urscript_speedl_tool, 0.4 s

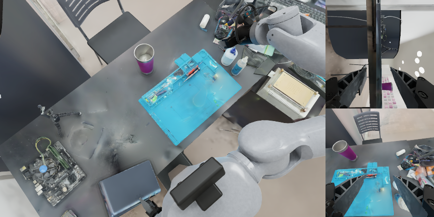R 253 682 475, -39 81 43, 80 7 59, 63. L -90 951 -157, -73 0 68, 0 -100 0, 58. Camera 953, 0 97 26, 100 0 0

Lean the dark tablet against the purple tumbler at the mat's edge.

speedl(in_tool([0.000, 0.000, 0.000, 0.00, 0.00, 0.00]), a=5) # right
rq_move(58) # right
speedl(in_tool([0.003, 0.002, 0.004, 0.00, 0.01, 0.00]), a=5) # left
rq_move(89) # left
